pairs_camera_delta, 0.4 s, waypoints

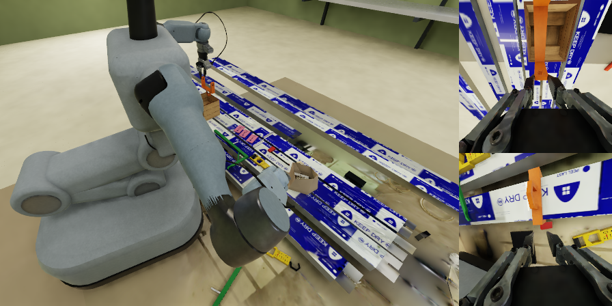R 135 234 939, -4 49 87, 57 73 -38, 27. L -189 -533 1445, -10 61 78, -78 45 -45, 26. Camera 973, 0 -71 -71

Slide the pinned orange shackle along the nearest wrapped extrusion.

R: position x=+42 y=-77 z=+8 rotation rx=-8.0 ry=+10.1 rz=-11.5 grip=+1 | L: position x=+0 y=+0 z=+0 grip=-17
